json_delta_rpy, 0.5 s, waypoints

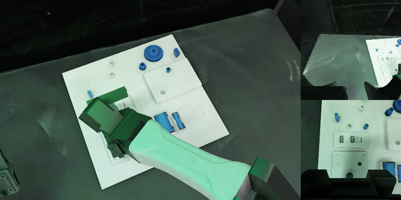R 366 -7 49, 41 2 -91, 10 -99 3, 31. L 340 254 222, 76 1 -66, 1 -100 0, 73. Camera 157 -8 767, 40 -13 -91, -31 -95 0

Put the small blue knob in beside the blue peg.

{"right": {"position": {"x": 33.8, "y": -32.9, "z": 64.1}, "rotation": {"roll": 1.9, "pitch": -2.8, "yaw": 0.0}, "grip": 0.46}, "left": {"position": {"x": -0.2, "y": 0.0, "z": -0.6}, "rotation": {"roll": 0.1, "pitch": 0.1, "yaw": -0.1}}}
